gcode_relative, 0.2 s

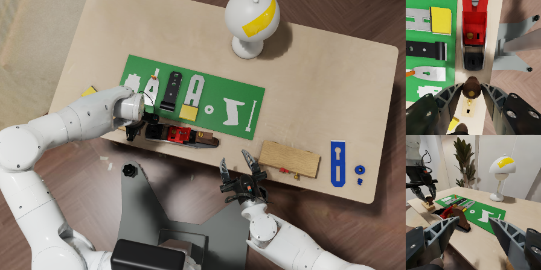R 371 -141 151, 82 48 -31, 50 -86 0, 66. L 429 191 88, 1 1 -100, -100 -4 -1, 34. Camera 163 -93 1413, 20 5 -98, 20 -98 -1

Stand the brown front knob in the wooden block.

T1 G91 G1 X0.0 Y0.0 Z0.0 A0.0 B0.0 C0.0 S67.7
T2 G91 G1 X1.2 Y15.3 Z3.5 A0.2 B-0.1 C-0.8 S21.9
